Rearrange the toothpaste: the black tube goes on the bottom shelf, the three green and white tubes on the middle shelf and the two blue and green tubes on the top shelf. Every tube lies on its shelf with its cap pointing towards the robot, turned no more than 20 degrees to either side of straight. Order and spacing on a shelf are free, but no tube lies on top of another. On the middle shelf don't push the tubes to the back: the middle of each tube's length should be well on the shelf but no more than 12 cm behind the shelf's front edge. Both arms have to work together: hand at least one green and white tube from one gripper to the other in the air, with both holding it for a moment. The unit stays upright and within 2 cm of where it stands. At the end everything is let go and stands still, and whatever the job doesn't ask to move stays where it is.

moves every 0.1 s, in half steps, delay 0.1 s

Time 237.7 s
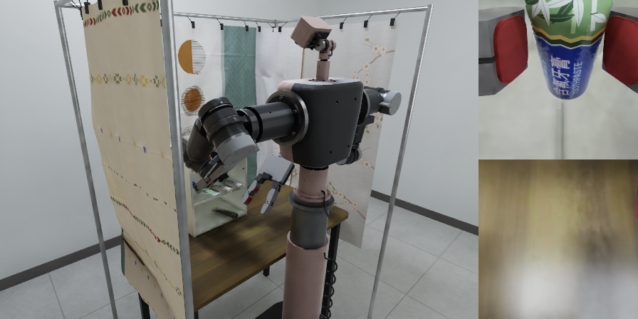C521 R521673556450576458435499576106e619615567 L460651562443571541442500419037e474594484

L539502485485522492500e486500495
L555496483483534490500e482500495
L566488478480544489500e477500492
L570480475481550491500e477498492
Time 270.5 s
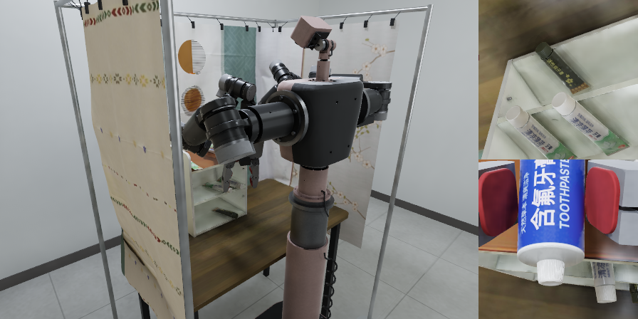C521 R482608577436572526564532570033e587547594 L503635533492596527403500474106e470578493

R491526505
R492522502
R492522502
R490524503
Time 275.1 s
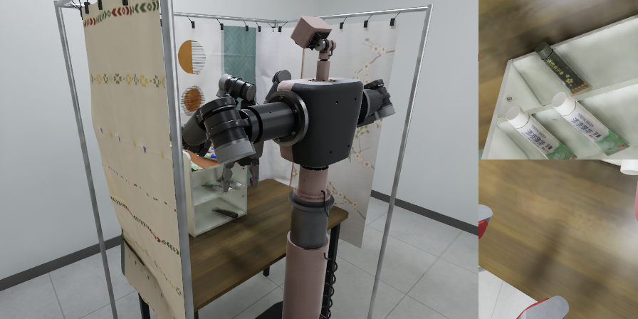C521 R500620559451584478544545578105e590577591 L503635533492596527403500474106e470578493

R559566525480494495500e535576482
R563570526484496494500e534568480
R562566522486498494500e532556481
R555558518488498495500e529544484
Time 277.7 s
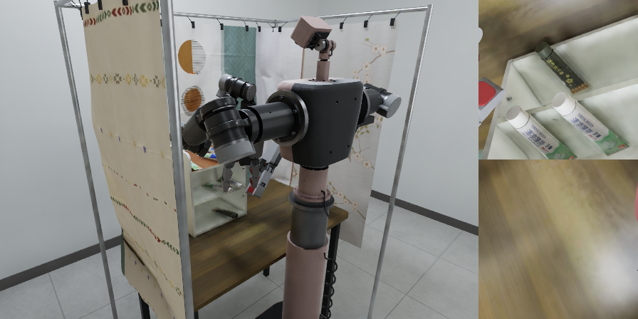C521 R519659561452577458475534591105e611609575 L503635533492596527403500474106e470578493

R507540488517472518500e522516475
R507536488517474518500e522516475
R507534488517474516500e521514480
R507532488514476515500e518510483
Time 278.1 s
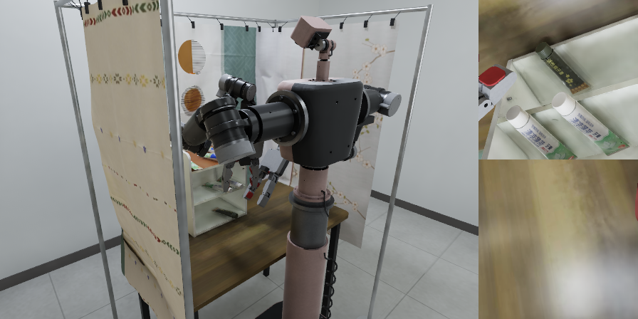C521 R520667559451576458452516586105e615612570 L503635533492596527403500474106e470578493

R506526490514480513500e516510483
R506524490511484511500e514508484
R506520492509486510500e511506487
R507514494505490505500e506504492
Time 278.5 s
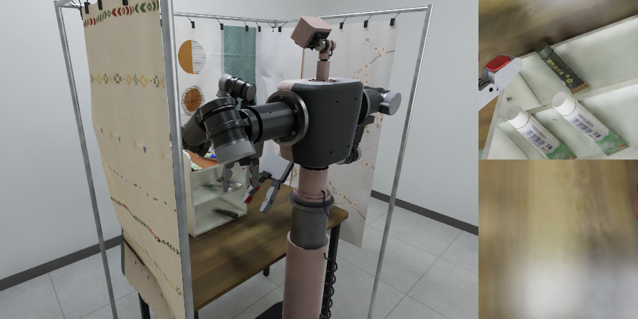C521 R521672557450576458439503579105e618614567 L503635533492596527403500474106e470578493

R503508497505494503500e501502498
Re502500499
hold
hold
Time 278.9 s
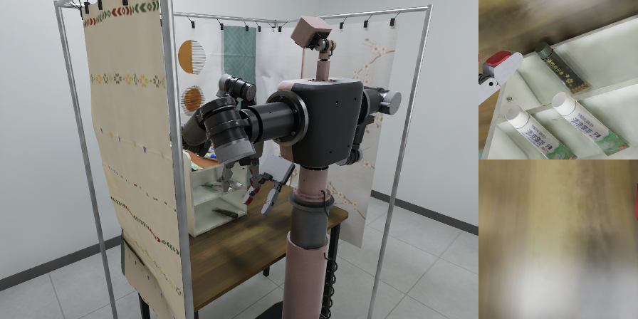C521 R521673556449575458436499577105e620615566 L503635533492596527403500474106e470578493

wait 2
L488496501502494499500
L476494504502488499500
L472494505500488500500
L472494505500488500500
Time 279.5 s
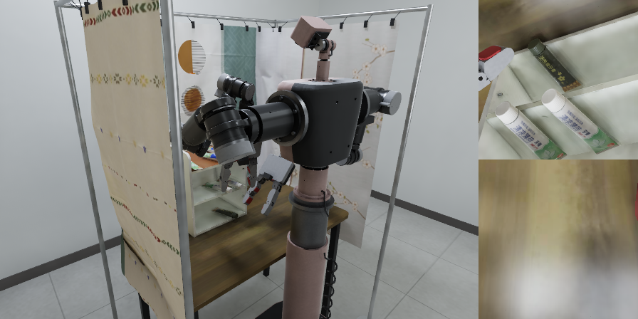C521 R521673556449575458436499577105e620615566 L500634534491596528405500470106e469578493

L472494505502488501500
L473494507502490501500
L483498505500494500500
L483496505500492500500
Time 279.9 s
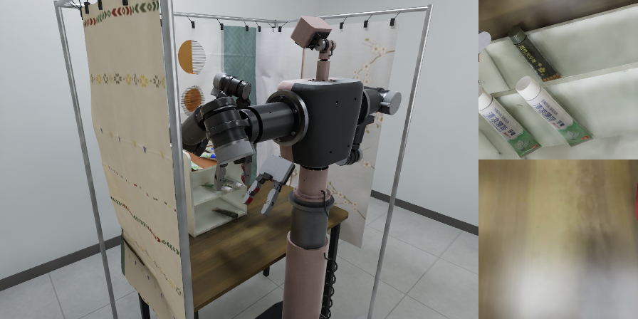C521 R521673556449575458436499577105e620615566 L495633535488595527407499462106e467577493

L477494506502490499500
L475492507502488501500
L472492505501488502500
L473492507500488500500
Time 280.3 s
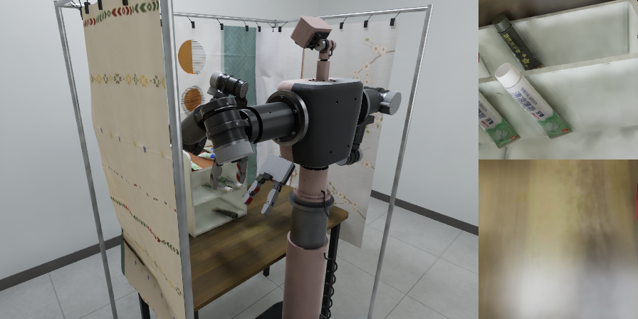C521 R521673556449575458436499577105e620615566 L490632536486595527410499456106e465576492

L473494507502488499500
L485496504502494499500
L487492506501494502500
L482486509501490502500
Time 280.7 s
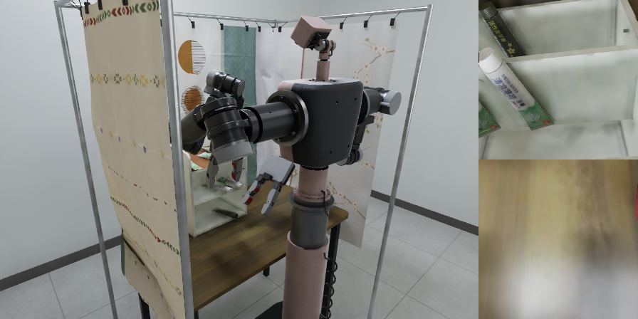C521 R521673556449575458436499577105e620615566 L485631537484595527414500449106e464575492

L478484510502488501500
L478484512502488501500
L480484512502488501500
L480484512502488501500
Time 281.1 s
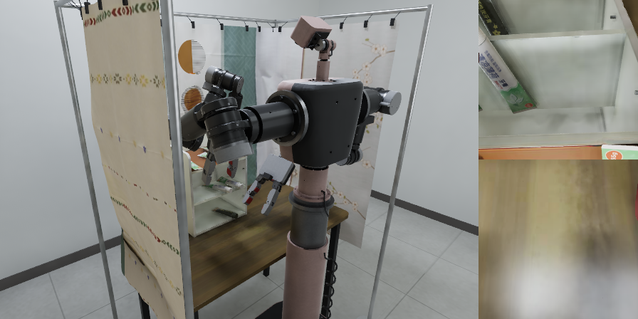C521 R521673556449575458436499577105e620615566 L481628539480594527418499442106e463572493

L483484513502490501500
L485480514503490503500
L487478514503490503500e515490510
L487480514502490501500e515492510
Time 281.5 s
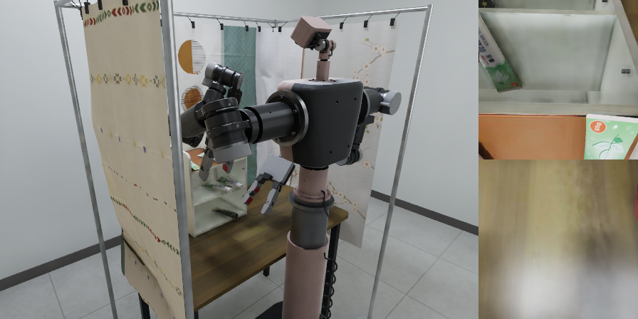C521 R521673556449575458436499577105e620615566 L477624542476593527423499436106e464569494

L487480514502490501500
L487480514502490501500
L489482511502492501500
L489482511502492501500
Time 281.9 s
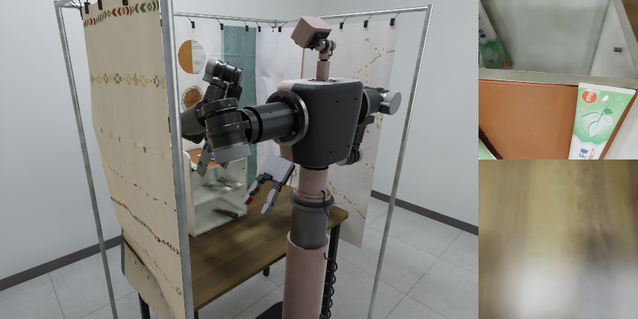C521 R521673556449575458436499577105e620615566 L474620545473593526428499431106e466567496

L489480513503490503500
L490478515503490503500e520492511
L488478516503492503500e520494511
L490480515502490501500
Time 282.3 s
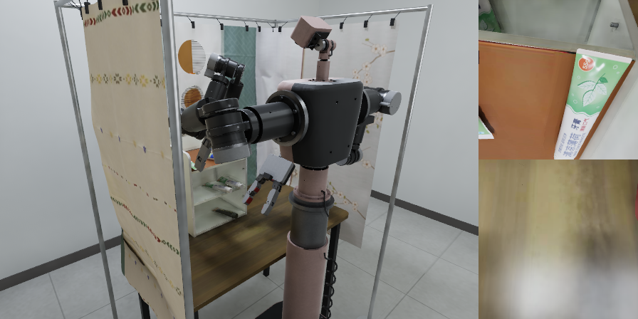C521 R521673556449575458436499577105e620615566 L472615548469591527433499426106e468564498

L489480513502490501500
L489480511502492501500
L493490506
Le509504504
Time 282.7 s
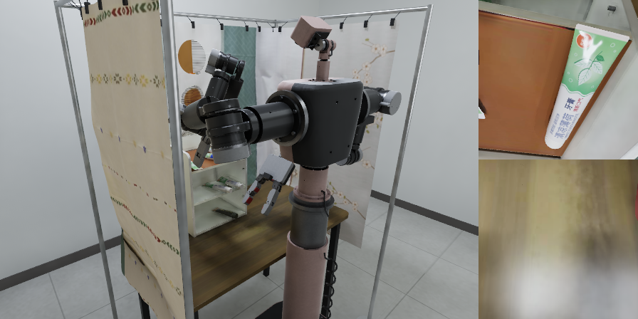C521 R521673556449575458436499577105e620615566 L469612550467591526438499422106e470561499

Le509506504
hold
hold
hold
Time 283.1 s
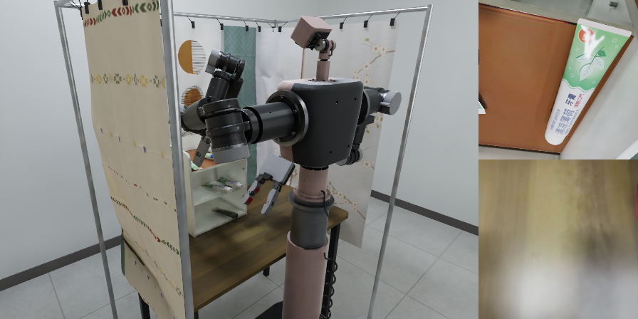C521 R521673556449575458436499577106e620615566 L469612550467591526438500421106e471562499

L503496512502502501500
L508492521505504503500
L511490524505506503500
L506494515
L496496516502502501500e516512504
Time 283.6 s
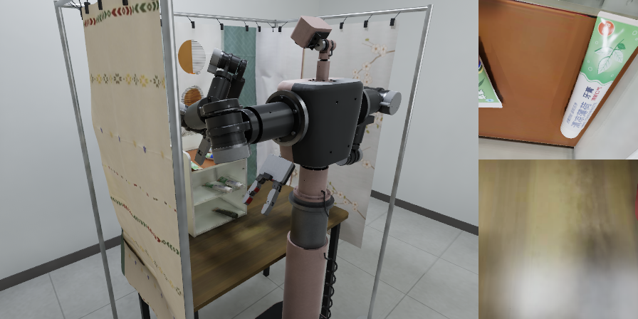C521 R521673556449575458436499577106e620615566 L471610554467590529436501423106e472562500

L490496524505502503500e515518502
L492498525505502503500
L490498524505502503500
L488498524505502503500
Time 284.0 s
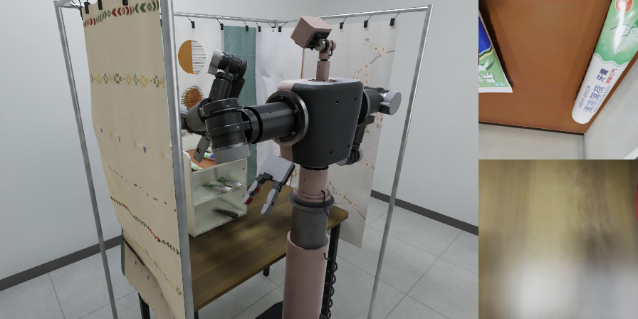C521 R521673556449575458436499577106e620615566 L469609559465588533435502424106e474564500

L489498520503502503500
L488500518503502503500e515516502
L484500519e517520502
L485502521502500501500
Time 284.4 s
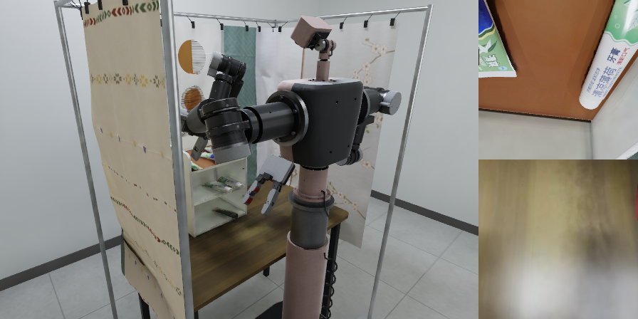C521 R521673556449575458436499577106e620615566 L466609563463586535433502425106e474565500

L483500521
L483502521502502501500
L483502521
L482502519502500501500e510516499
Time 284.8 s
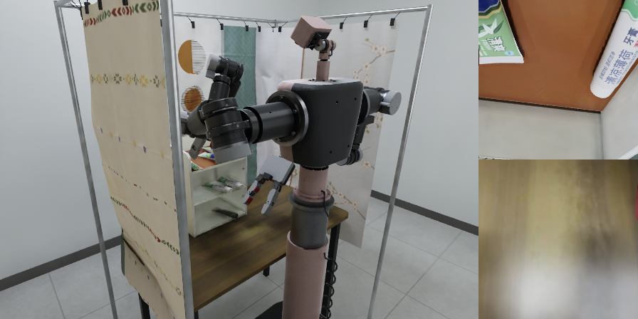C521 R521673556449575458436499577106e620615566 L463609568463585538433503426106e475567500

L491500511e517516502
L494504508
L489502513
L487502512501500502500
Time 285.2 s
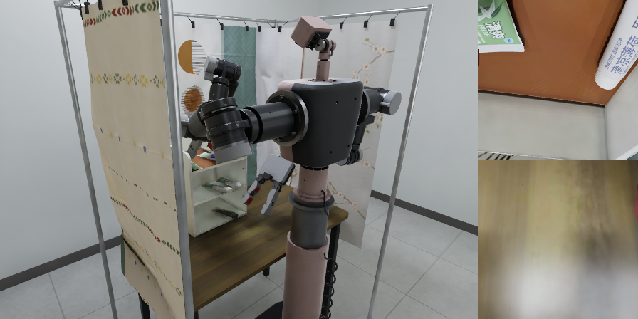C521 R521673556449575458436499577106e620615566 L461609571462584539432504426106e476568500

L489502511
L491502511e513510501
L490502509e515512500
L494502508
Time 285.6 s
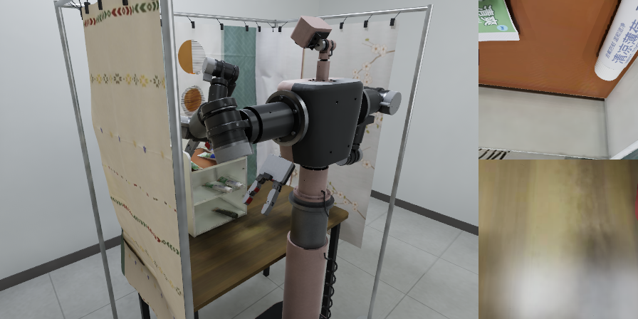C521 R521673556449575458436499577106e620615566 L457609573461584539433503426106e477569500

L493502506502500499500
L493502506
L493502506
L495500505
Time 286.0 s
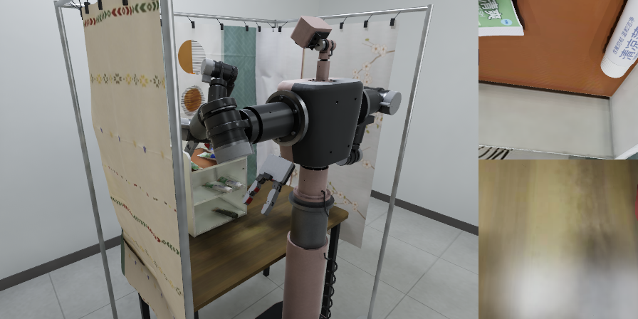C521 R521673556449575458436499577106e620615566 L457610575462583540432504426106e478570500

L495500504e511506501
L494502502e513508501
L498504501
L496502501
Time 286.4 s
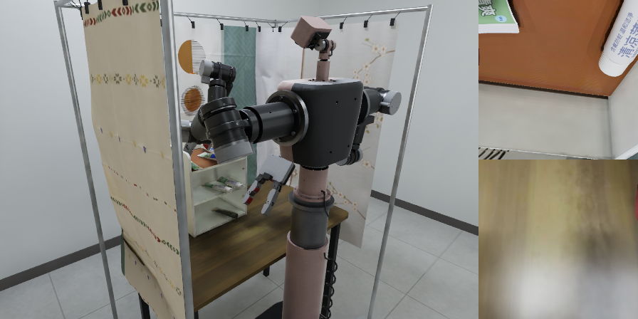C521 R521673556449575458436499577106e620615566 L455610575462584539432504426106e479571500

L494502502
L496502501
L496502499
L496502499
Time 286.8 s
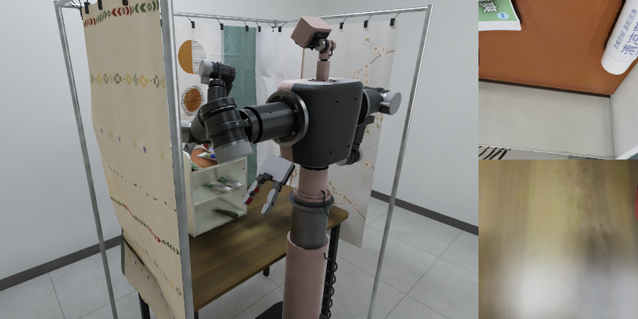C521 R521673556449575458436499577106e620615566 L455610576462583540432504427106e479571500

L496502499
L496502501
L496502501
L494502500e508508500
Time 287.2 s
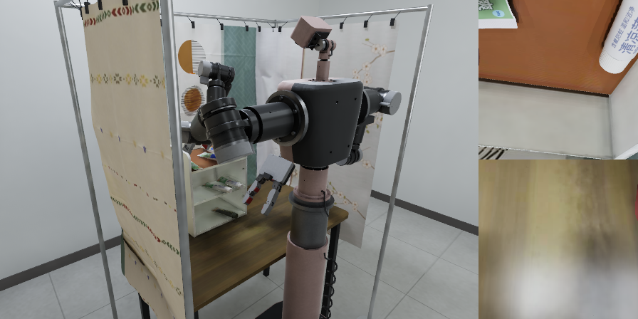C521 R521673556449575458436499577106e620615566 L454610576462583540432504426106e479571500

L494502500e508508500
L498504501
hold
hold
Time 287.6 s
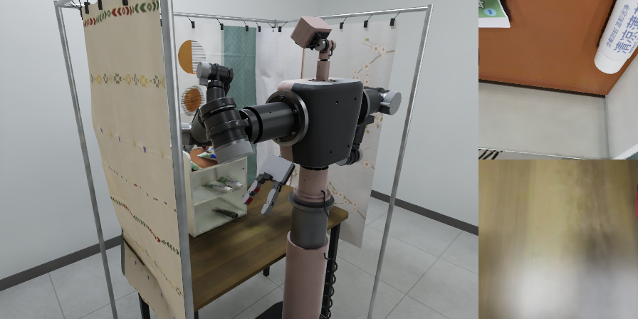C521 R521673556449575458436499577106e620615566 L452611576461583539433504426106e479572500

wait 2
L498506499
L497512497
L497514497
L497512497
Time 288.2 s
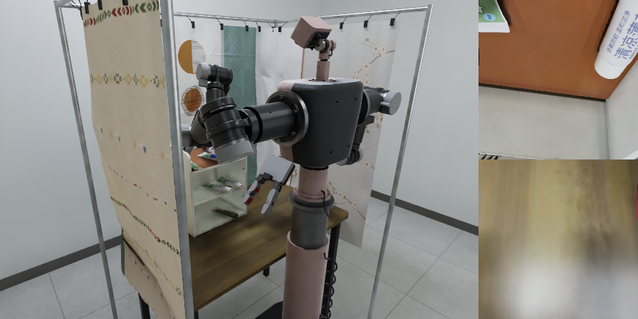C521 R521673556449575458436499577106e620615566 L452612576462583540432504426106e479573499

L498510499
L500510500
L500506500500500500460
L500504500500498500460
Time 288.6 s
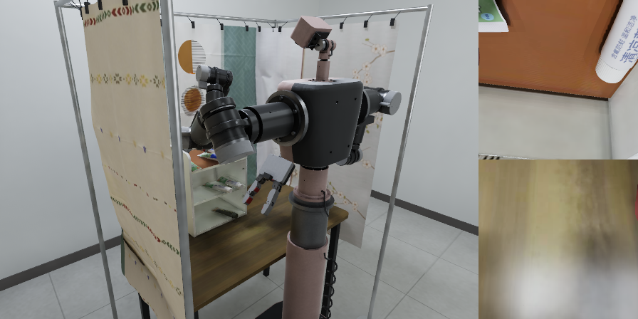C521 R521673556449575458436499577106e620615566 L452614576461583540432504427078e479575499

L500504500500500500506
L500504500500500500491
L498504501500500500506
hold
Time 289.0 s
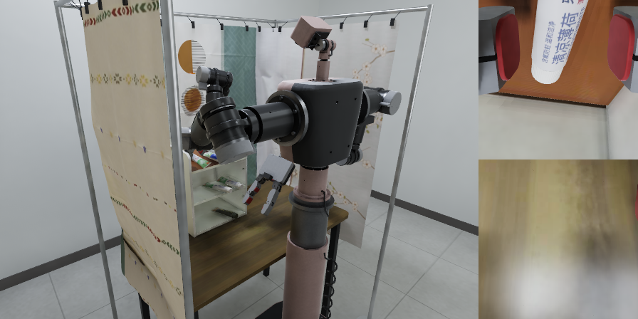C521 R521673556449575458436499577106e620615566 L452615576462583540432504427057e479575499

L500502500
L501502502500500500506
L500498500500500500521
L502494499500500500526
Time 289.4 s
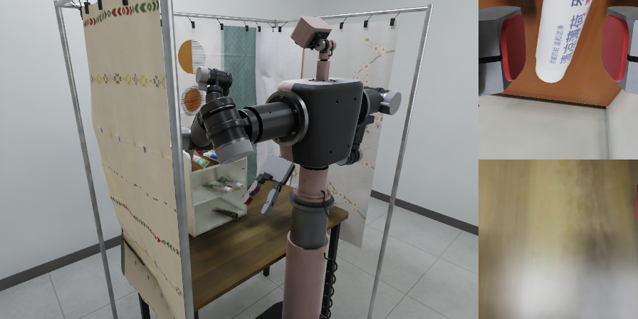C521 R521673556449575458436499577106e620615566 L452615576462583540432504427061e479575498

L507486496500500500536
L514482490500500500529
L509488494501500502511
L505494496
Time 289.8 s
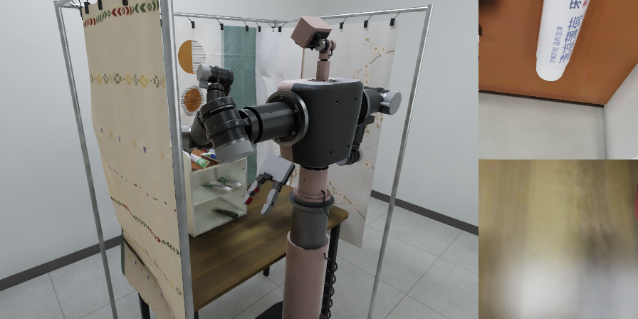C521 R521673556449575458436499577106e620615566 L453613575462584539432504426106e479574499

L505496495
L505498495
L505498496
L505498496
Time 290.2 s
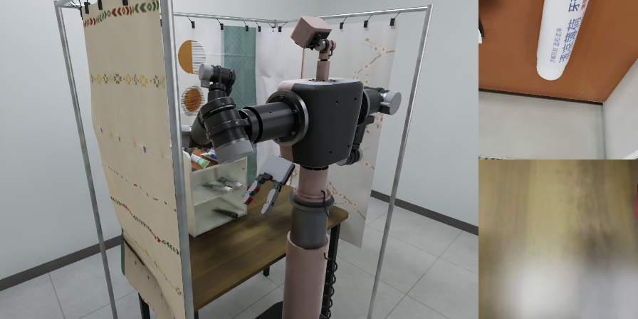C521 R521673556449575458436499577106e620615566 L454612574461583539432503427106e479574499

L505498496
L503498497
L503496497
L503498497
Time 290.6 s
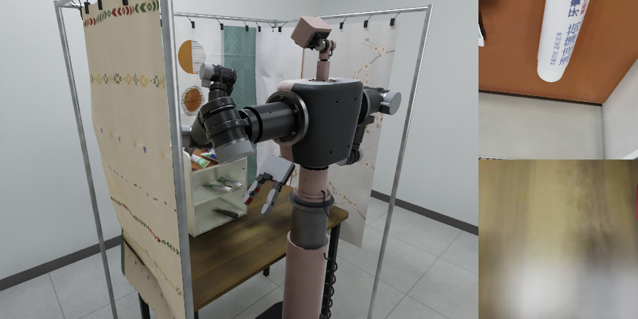C521 R521673556449575458436499577106e620615566 L455612573461583539432503427106e480574499

hold
L501500498
L501498498
L503498497
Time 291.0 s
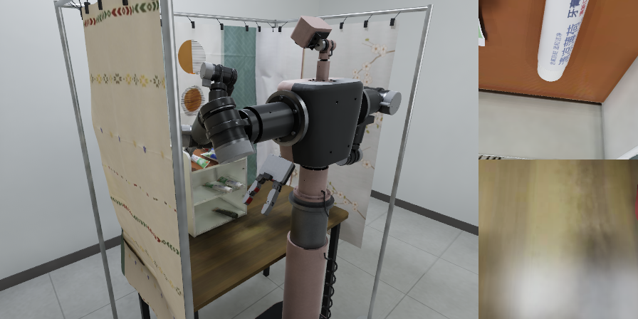C521 R521673556449575458436499577106e620615566 L456612572461583540432503427106e480574499

L503500497
L503500497
L503500497
L503500497
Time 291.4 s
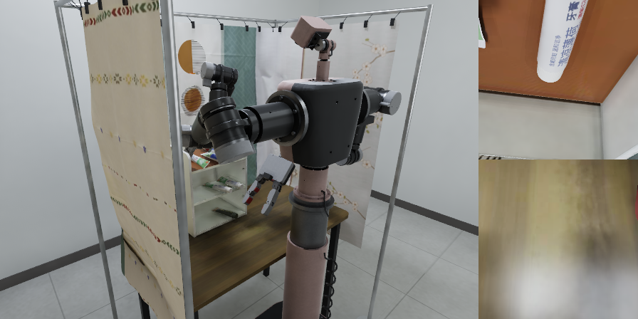C521 R521673556449575458436499577106e620615566 L456611571461583540432503427106e480574499

L503500497
hold
hold
hold
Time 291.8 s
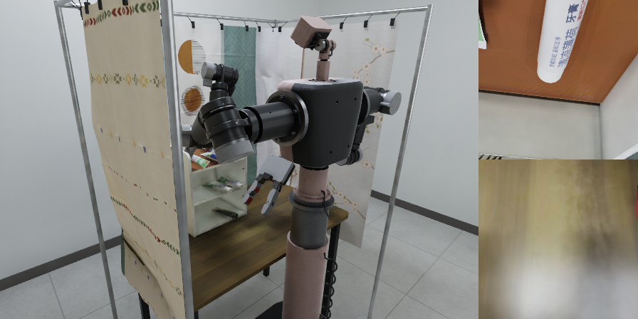C521 R521673556449575458436499577106e620615566 L457611571461583540432503427106e480574499

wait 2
L499504502498504501460
L496508507496510501460
L494514508496512501500
L494518508496512501492
L494522510498508501500
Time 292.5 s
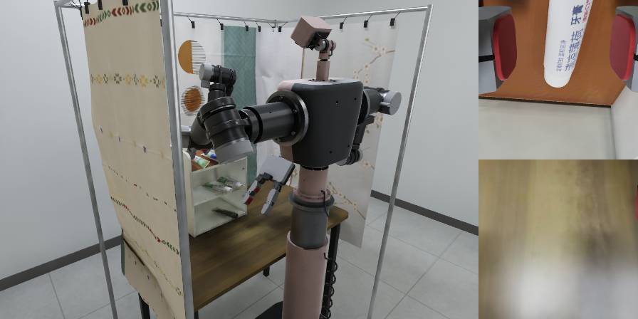C521 R521673556449575458436499577106e620615566 L457613572463584541427501432056e479575498

L494522510498504501511
L497514503
L500510500500502500507
L501514502
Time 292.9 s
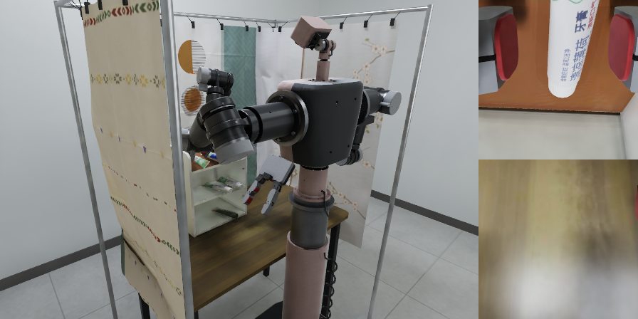C521 R521673556449575458436499577106e620615566 L456616574464584541425500434057e478577497

L501512504
L503508503
L505504505500500500493
L508502506
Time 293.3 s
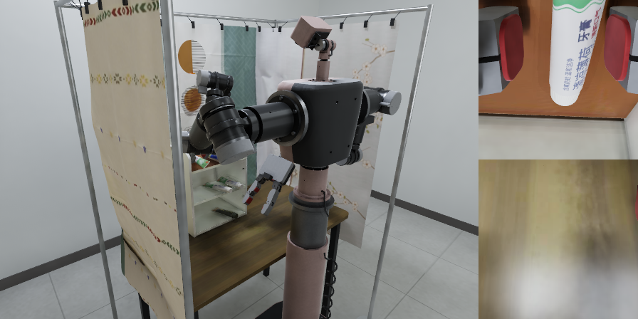C521 R521673556449575458436499577106e620615566 L456618575464584541425500434052e478578497

L510494508
L513486509
L505490505
L499498498
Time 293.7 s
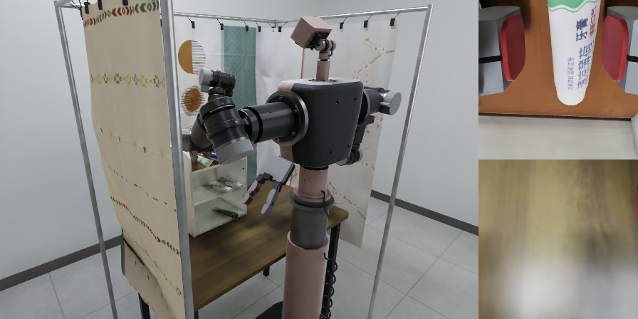C521 R521673556449575458436499577106e620615566 L458618576465584541425500434049e479577498

L496504495
L495504495
L497502497
L499502498500500500506
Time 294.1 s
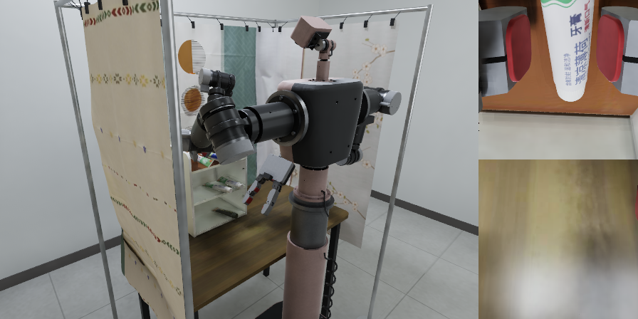C521 R521673556449575458436499577106e620615566 L457617576464584541425501434049e479577498

L499504498
L499506498
L499506498
L499504498
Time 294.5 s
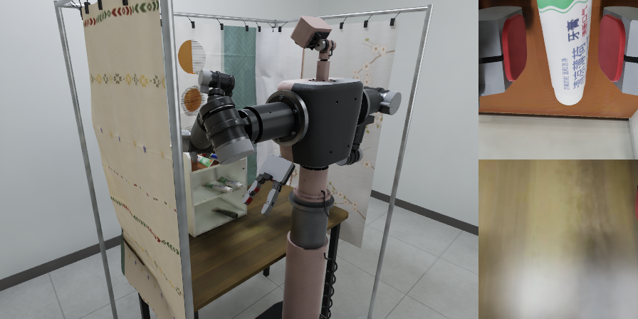C521 R521673556449575458436499577106e620615566 L457618575464584541425501434046e479578497

L500504500498500501507
L500504500
hold
L500502500500500500475
